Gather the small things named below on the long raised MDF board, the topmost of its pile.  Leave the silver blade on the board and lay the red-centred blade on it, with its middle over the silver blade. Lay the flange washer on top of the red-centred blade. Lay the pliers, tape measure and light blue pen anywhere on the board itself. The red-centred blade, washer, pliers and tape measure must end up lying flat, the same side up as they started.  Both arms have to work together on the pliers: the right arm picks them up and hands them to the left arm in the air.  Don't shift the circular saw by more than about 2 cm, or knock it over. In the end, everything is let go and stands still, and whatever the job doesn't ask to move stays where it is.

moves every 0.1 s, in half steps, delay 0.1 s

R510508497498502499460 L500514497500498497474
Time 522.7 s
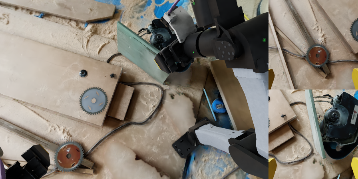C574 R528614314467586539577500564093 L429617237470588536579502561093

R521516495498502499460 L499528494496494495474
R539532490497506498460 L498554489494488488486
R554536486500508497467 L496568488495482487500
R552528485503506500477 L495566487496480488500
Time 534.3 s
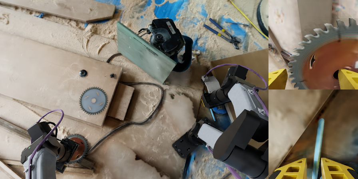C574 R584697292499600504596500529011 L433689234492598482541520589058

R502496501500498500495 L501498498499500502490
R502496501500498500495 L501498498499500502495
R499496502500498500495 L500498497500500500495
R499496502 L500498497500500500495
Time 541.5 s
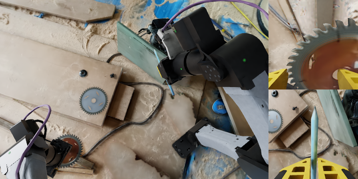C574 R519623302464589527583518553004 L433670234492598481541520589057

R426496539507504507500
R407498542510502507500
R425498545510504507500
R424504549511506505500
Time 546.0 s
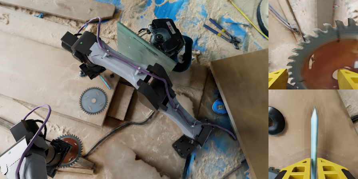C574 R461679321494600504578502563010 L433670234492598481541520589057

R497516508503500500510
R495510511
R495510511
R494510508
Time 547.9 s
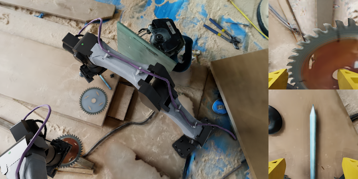C574 R462677321492600506578502562076 L433670234492598481541520589057

R558394460504528515505 L505500511
R558396460505532518500 L508502523503502500500
R545410471505528518500 L509502526
R547418472505530518500 L518502547505502496500
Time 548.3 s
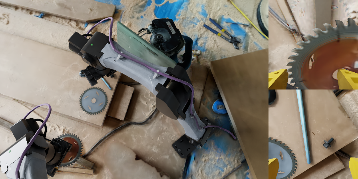C574 R473666313492599507585504552087 L433670235492598481543520588057

R551422470505530518500 L526500567509502494500
R561422462503532517500 L534502580512504494500
R564416464505534518500 L542502583513504492500
R566416465506536519500 L544502584511502491500
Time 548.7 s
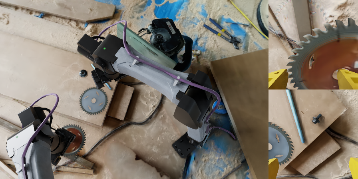C574 R482660307490599508591506541087 L436670246492599485548517586057

R570424466506538516500 L540502589514502490500
R555440477504530512500 L532504566511498491500
R559444478505532511500 L536504564510498490500
R572450474503534510500 L537502570510500490500
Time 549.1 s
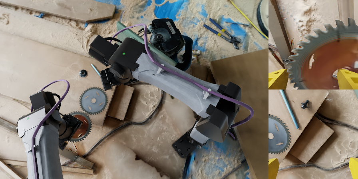C574 R489653303486598511595510528087 L440670257493599490551512585057

R587448466503536507500 L542502586511502491500
R570446476504530508500 L540502565510502490500
R576450475505530506500 L540504562508500489500
R587462470503534502500 L537504565508500489500
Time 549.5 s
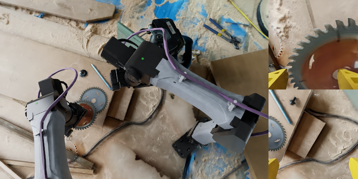C574 R498648300484598515598514515087 L444671269495600495554507584057

R604468463502538501500 L541504580510502490500
R584466471503530502500 L539506556507502490500
R587470473504530501500 L536514540504500491500
R592478477506532499500 L527520531504500491500
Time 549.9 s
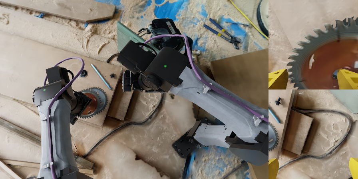C574 R508646297485597518599514503087 L448671279496600499557503582057

R609484474504536498500 L525526537504500491500
R588482476504530498500 L523522533506500492500
R587486480507530497500 L519522528506498495500
R590498483508530496500 L515522520506498495500
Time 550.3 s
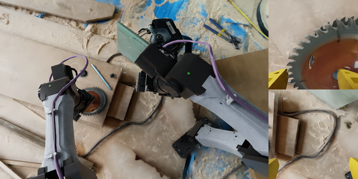C574 R520644295489597522598514488087 L450675282498600499558502582057

R609508484507534493500 L515526518506498495500
R586498485508526496500 L515526513502498494500
R582502487510526497500 L517526507500498493500
R583512490509526494500 L519524501499498492500
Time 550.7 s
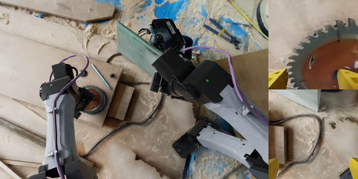C574 R533647294494596526596513475087 L449676284498600501558500582057

R598522493510532492500 L519520501500498493500
R572508494511524495500 L517518500500498493500
R569508495512524496500 L518518498499498494500
R572514494511526495500 L518518495497498493500
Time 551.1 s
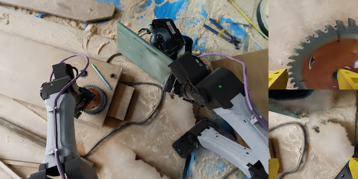C574 R545651293502596528592509461087 L449676285498600502558500582057

R581522496512530494500 L518518495497498493500
R580524497513530495500 L515516496497498493500
R578524501513530495500 L511512498
R565518502513524495500 L506508499
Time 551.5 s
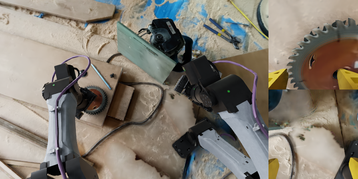C574 R558658292512596526582506443087 L451678284500600501557499582057

R563520500513526495500 L503510500
R566524500513528495500 L500514500
R555518502513524495500 L500514500
R556518500512526494500 L499512502
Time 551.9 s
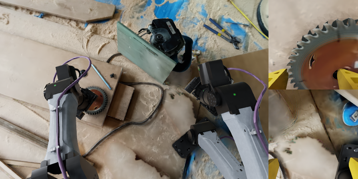C574 R569664290519595523570504428087 L452680284501600501557499582057

R559522502512528494500 L499508502
R552518502511524495500 L499504502
R554520499509528494500
R558524501510530492500
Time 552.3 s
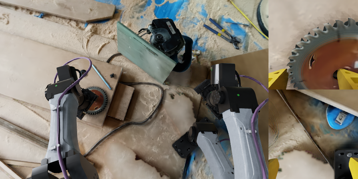C574 R576670288523595519558502419087 L452681284501600501557498582057

R548518502509524494500
R552522500507528493500 L498500499500500500514
R558524501509532491500 L498500499500500500506
R569538495503542492500
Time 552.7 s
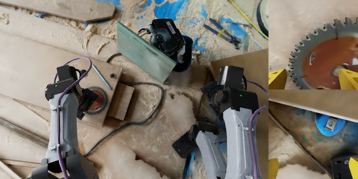C574 R584675287528595514542502409087 L452681285501600502557498582067

R575544491501544491500
R552522502506528492500 L500484497
R534502511510514490500 L500468497
R517488517512502489500 L497442508503508502495
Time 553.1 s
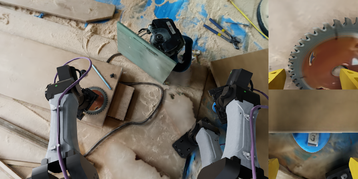C574 R592683284529596504524497403087 L452681285501600501557498582063

R512486514511500491500 L493416520507516505495
R509488509507500493500 L487420542513530509493
R508488506507502493500 L486440551514542512495
R507490505506500495500 L488470552512550514500
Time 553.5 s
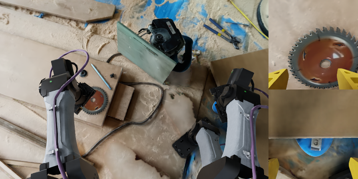C574 R593682285531595506523498403087 L450671291498599510564493577054

R505492503505500496500 L485488556511554515500
R502496501 L481494562516556516500
L476488576522556518500
L474480586526558518500
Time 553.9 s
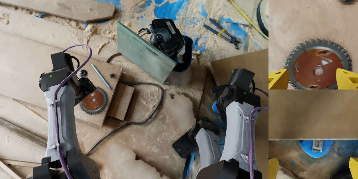C574 R593681285533594508523500403087 L449672297498599513579494561054

L472478593529558521500
L475478592531558519500
L476480586529554518500
L479478571524542514500
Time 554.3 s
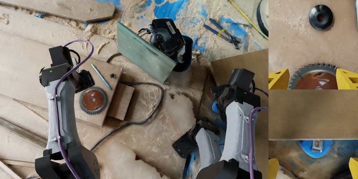C574 R593681285533594508523500403087 L446673308496597524594495535054

L480476564522536513500
L479474558522532511500
L480476557520530509500
L482478551519526508500
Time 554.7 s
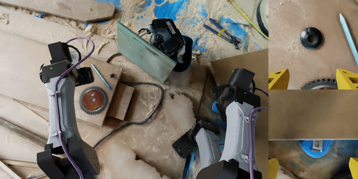C574 R593681285533594508523500403087 L446672315497595530598497519054

L482478546519522508500
L482478536515516506500
L481476538517514507500
L478476538517514507500
